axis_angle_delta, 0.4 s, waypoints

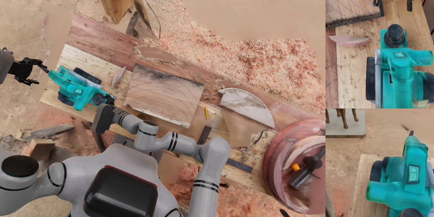R 173 210 137, -4 69 -72, 100 5 -1, 63. L 203 451 223, -4 -30 -95, -99 14 0, 63. Camera 322 -4 920, -8 -4 -100, 39 -92 0

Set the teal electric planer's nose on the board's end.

right position: -0.2 4.8 -5.2; rotation: 0.10 -0.77 0.64 0.2; gripper: 6.4
left position: -0.5 -1.5 -9.5; rotation: 0.99 -0.10 0.07 12.7; gripper: 6.4
